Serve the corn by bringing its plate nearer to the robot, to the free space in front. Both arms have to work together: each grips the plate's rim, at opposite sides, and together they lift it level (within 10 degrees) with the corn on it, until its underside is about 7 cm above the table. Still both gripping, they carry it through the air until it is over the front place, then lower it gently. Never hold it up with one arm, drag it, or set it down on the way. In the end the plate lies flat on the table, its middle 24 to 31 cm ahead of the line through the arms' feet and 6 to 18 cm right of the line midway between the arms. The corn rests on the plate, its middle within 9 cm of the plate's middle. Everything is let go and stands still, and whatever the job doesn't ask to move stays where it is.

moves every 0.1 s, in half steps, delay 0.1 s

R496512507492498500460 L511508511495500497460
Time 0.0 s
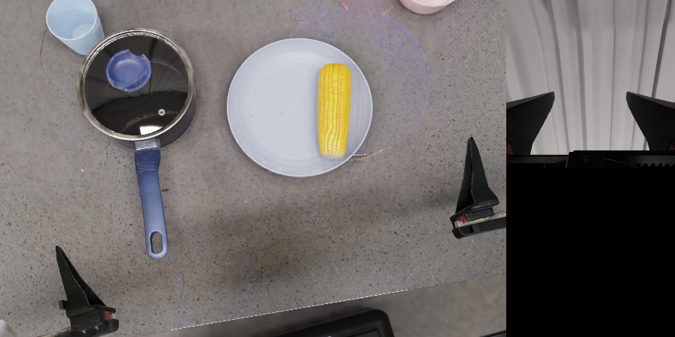C577 R568637294480508598402498480085 L442639262473513595404505472086

R492524514482496499460 L523518521488502493460
R486530523473492501460 L534524534483500487467
R482530528470490504479 L540520542484498483485
R486518521480492505491 L527508530491496487495
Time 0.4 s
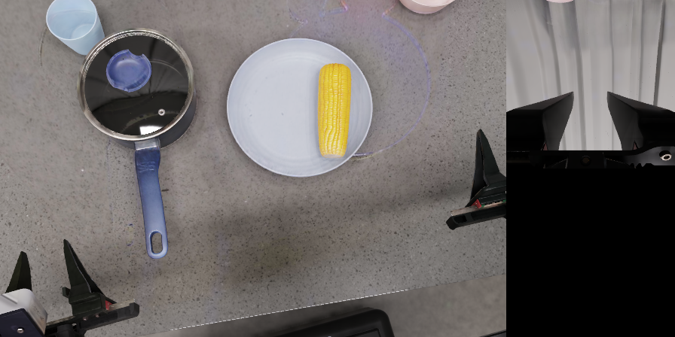C577 R566645298477527593403495478032 L450647267478528593404508474040

R484518521481492503500 L527508532491494487500
R482528528472490503500 L537520541486496484500
R486522521479492503500 L529514533489498487500
R484522523479492503500 L529514533490498485500
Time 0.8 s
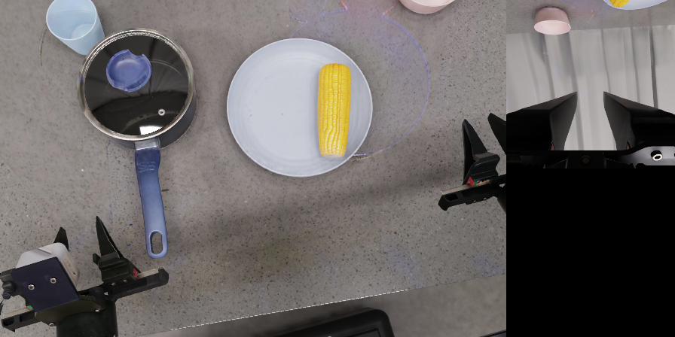C577 R564652302473544586404490475030 L456651273479539590405512473040

R482532528472492503500 L539522539484498483500
R486524521479494503500 L533520532487500488500
R487526519477492502500 L531520531487498486500
R484536527468490502500 L540530538481498485500
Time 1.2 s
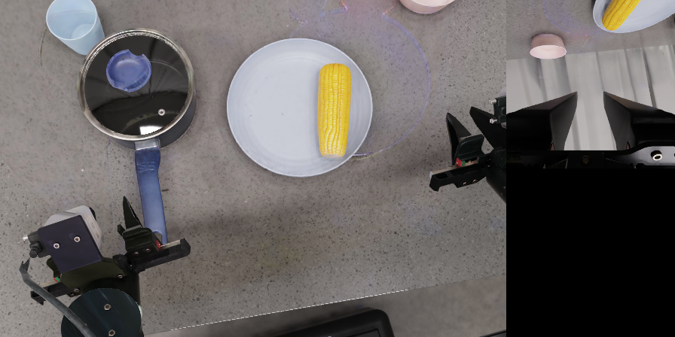C577 R562657306470556577405485474030 L462655279483550585406517471040

R487530519475492501500 L532524529485500488500
R485532517475492501500 L532530527483500485500
R483538524468490502500 L542536536479500484500
R487530519475492501500 L534530526485500488500
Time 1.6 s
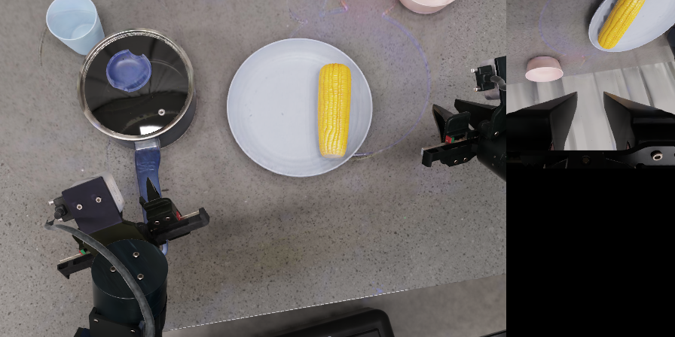C577 R560665311466571562406478473030 L469662286488562578407521469040

R486532515473492501500 L533532525483500487500
R484542523467490499500 L539540533477502484500
R488532515475492501500 L534530526483502487500
R486534513473492501500 L533534523481502487500
